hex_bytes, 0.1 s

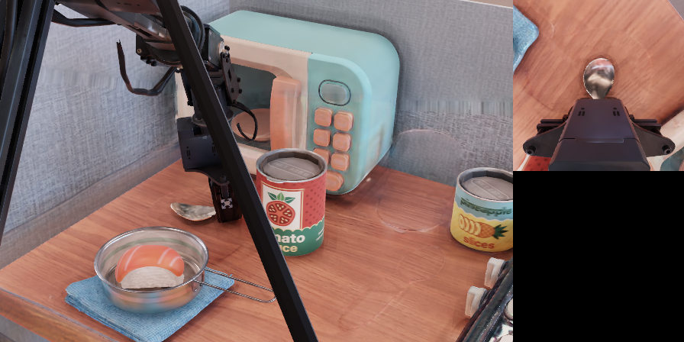R -31 397 654, 10 100 2, -13 0 99, 17. Camera 411, 0 48 88, 100 0 0

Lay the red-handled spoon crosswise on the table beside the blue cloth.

7FF7D3800800800800FFF
